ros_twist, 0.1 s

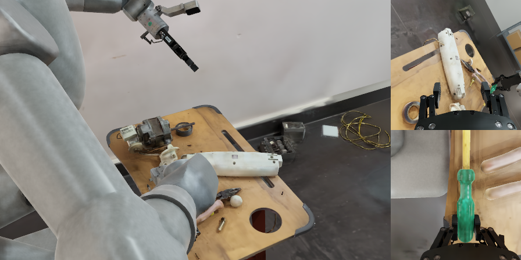R 237 -197 29, 1 23 -97, 100 -2 0, 22. L 466 234 231, 32 -84 -45, -50 -55 67, 59. Camera 44 -714 795, 33 72 -62, 91 -42 0

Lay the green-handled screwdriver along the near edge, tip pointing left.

right_twist: {linear: {x: -0.001, y: 0.002, z: -0.019}, angular: {x: 0.00, y: 0.00, z: 0.00}}
right_gripper: {position: 0.000}
left_twist: {linear: {x: 0.000, y: 0.000, z: 0.000}, angular: {x: 0.00, y: 0.00, z: 0.00}}
left_gripper: {position: 0.060}
